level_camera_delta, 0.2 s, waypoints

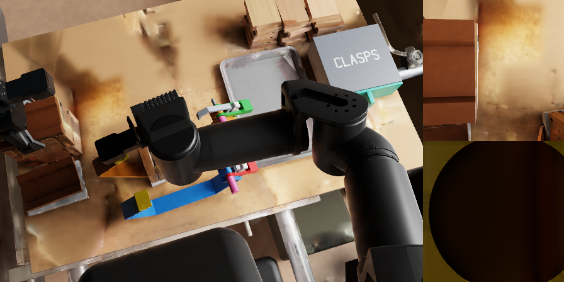R -92 869 260, 1 100 -1, -40 1 92, 102. L -374 817 296, 20 98 6, 29 0 -96, 86. Camera 932, 0 95 31, 100 0 0

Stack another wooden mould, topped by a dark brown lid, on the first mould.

R501466502499499503499 L503479503500500500459
